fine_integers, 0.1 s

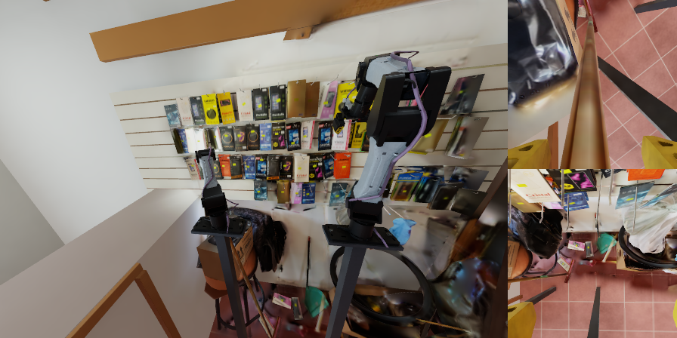R 277 -286 571, 49 2 -87, 2 -100 -1, 82. L 195 327 6, -3 -22 -97, -56 -80 20, 52. Camera -416 12 672, 91 18 -36, 16 -98 -7
27692,-28621,57053,-30211,-314,-7978,8203,19454,32683,599,27873,-8579,584,5206

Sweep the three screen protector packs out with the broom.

27686,-28622,57026,-30214,-295,-7992,8338,19727,33038,413,28030,-8678,629,4769
